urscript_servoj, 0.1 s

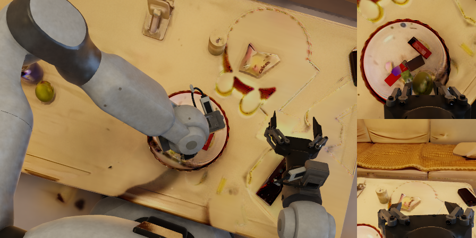R joints -90 70 24 116 18 -28 0, 425 -201 258, 82 15 -55, 16 -99 -2, 90. L joints -11 -77 102 -91 -119 32 -38, 296 25 96, 0 0 -100, -78 -63 0, 42. Camera 158 -9 1266, 17 6 -98, 32 -95 0
servoj([-1.5645, 1.2278, 0.4244, 2.0332, 0.3139, -0.4956, 0.0039]) # right
rq_move(0) # right
servoj([-0.1912, -1.3373, 1.7836, -1.5892, -2.0797, 0.5501, -0.6717]) # left
rq_move(137) # left

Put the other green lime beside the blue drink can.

rq_move(255) # left
